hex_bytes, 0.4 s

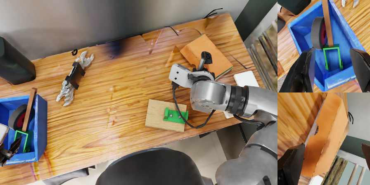R 190 630 295, 19 59 79, 16 -81 57, 77. L -322 570 76, 3 77 64, 90 25 -35, 46. Camera 698, 0 95 31, 100 0 0

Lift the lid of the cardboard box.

8047B38347F58027D20958008008008008008006D3
